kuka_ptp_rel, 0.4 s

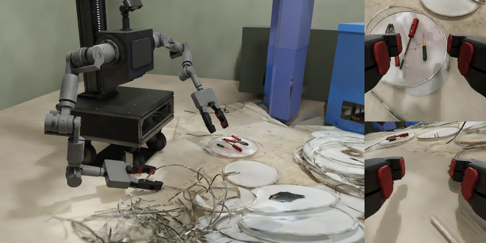R joints 103 -53 -38 45 -102 -80 1, 262 -227 42, 68 66 -32, 63 -75 -20, 106. L joints -93 -19 162 -123 22 36 -76, 467 360 146, 55 -28 -79, -49 -87 -3, 106. Camera 941 -1677 952, -32 88 -34, 94 34 0

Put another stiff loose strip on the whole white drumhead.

R: PTP_REL {A1 -0.03, A2 0.25, A3 0.15, A4 0.53, A5 -0.15, A6 0.00, A7 -0.40}
R: GRIP(105.5)
